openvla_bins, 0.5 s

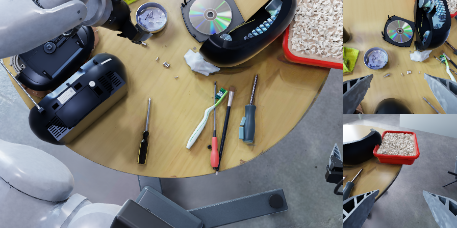R 396 78 903, 11 -65 75, 99 12 -4, 68. L -80 -209 968, 45 0 89, 62 72 -31, 83. Camera 1080, 0 -22 -98

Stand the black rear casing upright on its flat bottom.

36 117 121 137 109 60 123 68 159 127 78 124 138 255
